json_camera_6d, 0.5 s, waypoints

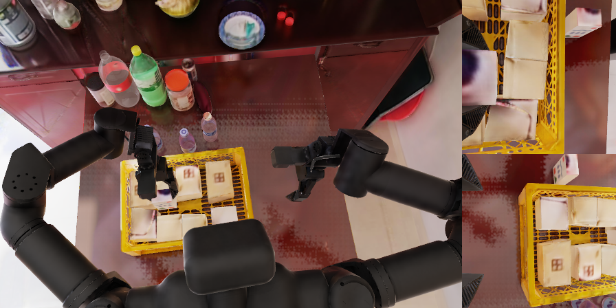R 159 80 1048, -32 37 87, -9 -93 36, 96. L -219 134 1141, 5 65 75, -99 11 -3, 62. Camera 1313, -2 -37 -93
{"right": {"position": [0.159, 0.080, 1.048], "rotation": [-0.942, -0.039, -0.333, -0.089, -0.928, 0.363], "gripper": 0.096}, "left": {"position": [-0.219, 0.134, 1.141], "rotation": [0.099, 0.748, -0.657, -0.994, 0.109, -0.026], "gripper": 0.062}}

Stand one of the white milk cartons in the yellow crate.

{"right": {"position": [0.159, 0.080, 1.048], "rotation": [-0.942, -0.039, -0.333, -0.089, -0.928, 0.363], "gripper": 0.095}, "left": {"position": [-0.217, 0.152, 1.186], "rotation": [0.097, 0.747, -0.658, -0.994, 0.106, -0.026], "gripper": 0.055}}
